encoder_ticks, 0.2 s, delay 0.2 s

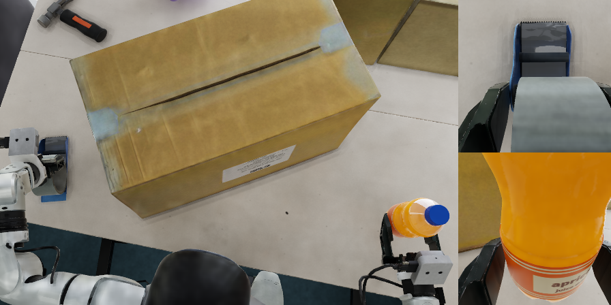R joints 22 -35 -52 -29 48 31 39, 243 -306 166, 97 23 -11, 24 -97 1, 64. L joints 3 80 22 16 -66 65 -9, 225 429 46, 47 16 -87, 31 -95 -1, 57. Camera 78 -15 919, 28 6 -96, 22 -98 0
2304,1648,1461,1724,2598,2404,2491,64,2078,2961,2299,2234,1293,2790,1949,57

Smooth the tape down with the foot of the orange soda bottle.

2279,1640,1453,1700,2626,2406,2490,23,2080,2962,2300,2235,1291,2800,1944,82
